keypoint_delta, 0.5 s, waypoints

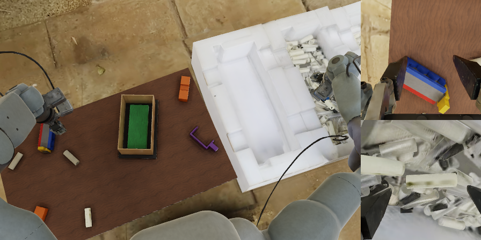R 575 1299 544, 18 96 19, -73 0 68, 90. L -422 1178 359, 0 100 10, 53 8 -84, 56. Camera 1447, 0 95 30, 100 0 0

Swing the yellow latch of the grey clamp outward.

R498493501503501497497500504 L453506489476499472523504502
